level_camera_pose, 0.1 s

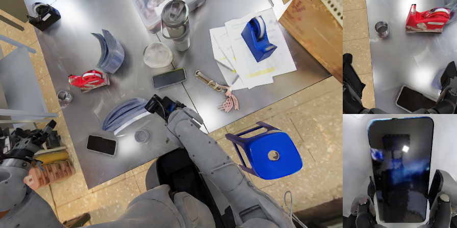R -133 654 53, -32 92 24, 63 1 78, 86. L -607 447 -2, -23 56 79, 96 1 28, 121. Camera 682, -21 97 7, 98 21 0
R467664263468592524563501578086 L348612250477556579596501528121

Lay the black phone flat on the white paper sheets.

R474662269469591526564500576068
